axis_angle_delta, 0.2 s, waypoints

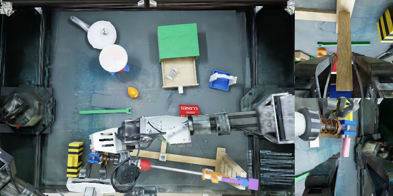R -106 134 204, -30 65 -70, 4 74 67, 32. L -171 167 105, 70 -1 -72, 1 100 0, 25. Camera -9 -22 846, 7 2 -100, 1 -100 -2

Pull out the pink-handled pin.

right position: -0.5 0.3 -0.1; rotation: 0.39 -0.14 0.91 0.4
left position: -1.5 0.9 -0.1; rotation: 0.02 0.99 -0.13 1.7; gripper: 0.0
